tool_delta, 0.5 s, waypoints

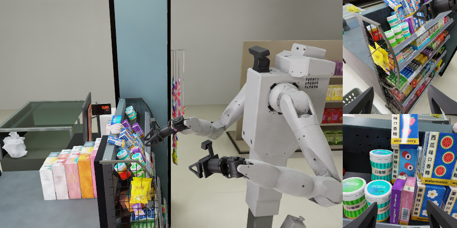R -137 709 1500, -88 45 -13, -17 -5 98, 59. L 105 646 1136, -67 34 67, 71 -1 71, 65. Base. Camera 846, 0 34 94, 100 0 0

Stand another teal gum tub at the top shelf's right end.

R515437594477494505501 L500500500500500500501 B500500501
